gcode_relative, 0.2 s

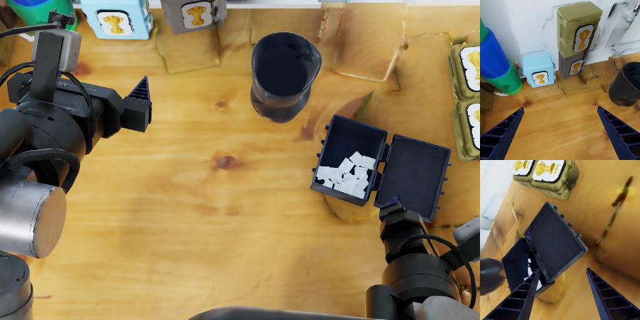R 317 -222 63, 69 -17 -71, -66 -57 -50, 66. L 439 209 222, 79 -14 -59, -15 -99 3, 103. Camera 144 13 926, 27 2 -96, 8 -100 0

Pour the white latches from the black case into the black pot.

T1 G91 G1 X5.6 Y3.9 Z19.8 A5.0 B5.1 C-3.6 S46.8
